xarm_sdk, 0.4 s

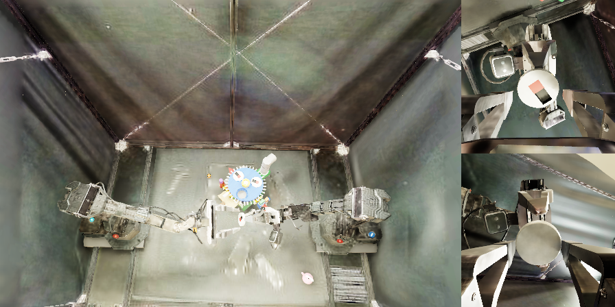R -8 -53 267, -25 93 26, -27 -33 91, 49. L -14 -25 278, 17 -95 -28, 93 6 36, 57. Camera -223 0 1250, 44 0 -90, 2 -100 1
right.set_servo_cartesian([-7.6, -52.7, 267.3, 73.9, 19.2, -170.5])
right.set_gripper_position(729)
left.set_servo_cartesian([-13.8, -24.9, 278.4, 127.7, 62.9, 44.7])
left.set_gripper_position(850)

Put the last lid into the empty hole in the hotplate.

right.set_servo_cartesian([-7.5, -52.2, 267.9, 73.8, 19.2, -170.5])
right.set_gripper_position(94)
left.set_servo_cartesian([-8.5, -22.1, 277.2, 132.7, 63.7, 45.5])
